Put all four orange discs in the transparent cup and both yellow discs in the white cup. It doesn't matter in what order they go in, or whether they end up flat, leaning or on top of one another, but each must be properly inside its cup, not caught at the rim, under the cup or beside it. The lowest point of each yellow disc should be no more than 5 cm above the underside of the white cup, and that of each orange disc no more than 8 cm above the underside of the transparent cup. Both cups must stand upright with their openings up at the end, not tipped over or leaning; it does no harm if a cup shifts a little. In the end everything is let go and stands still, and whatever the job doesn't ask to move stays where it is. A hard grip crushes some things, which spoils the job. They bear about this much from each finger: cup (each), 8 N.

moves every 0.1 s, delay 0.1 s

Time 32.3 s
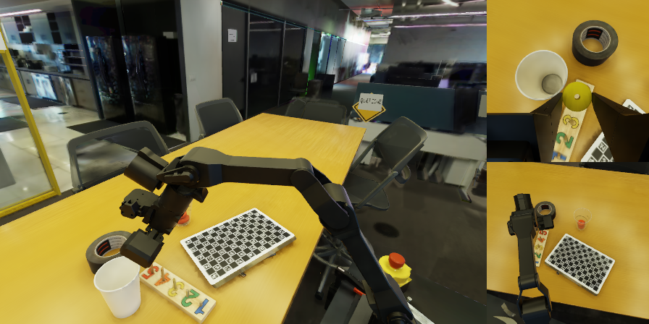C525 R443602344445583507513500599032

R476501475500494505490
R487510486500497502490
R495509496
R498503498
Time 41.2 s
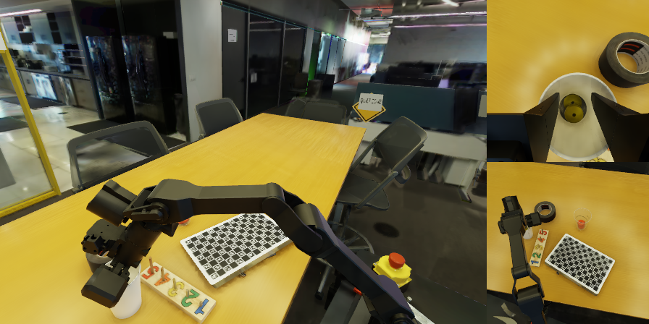C525 R433611337443582504508500600040

R523457498500500501540
R530452498500500501530
R534452498500500501509
R528466498
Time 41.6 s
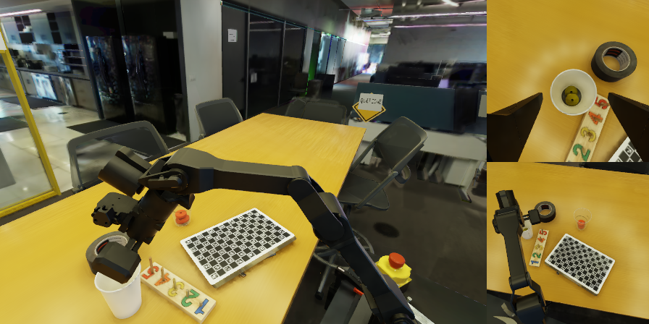C525 R444593336441581504508500600084

R521478498
R510493499
R503499500
hold
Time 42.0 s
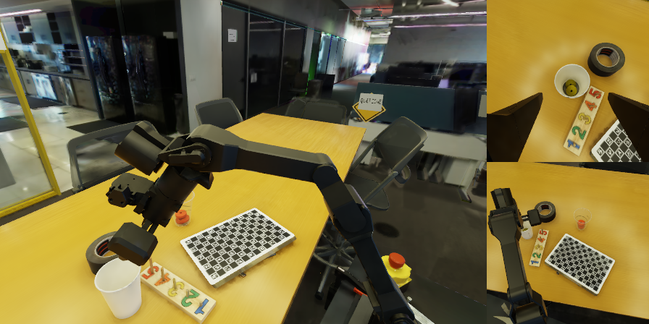C525 R449587336441581504508500600084

hold
hold
hold
hold
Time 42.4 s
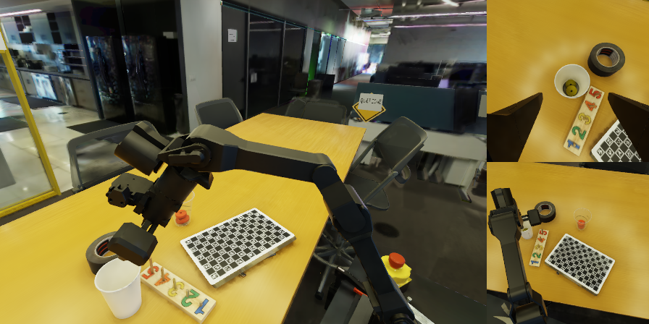C525 R449587336441581504508500600084

hold
hold
hold
hold
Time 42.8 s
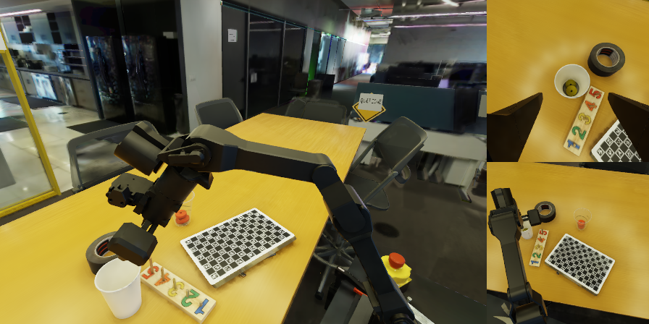C525 R449587336441581504508500600084

hold
hold
hold
hold
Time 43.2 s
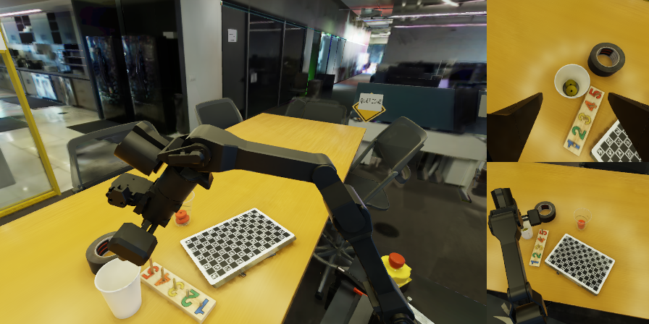C525 R449587336441581504508500600084

done
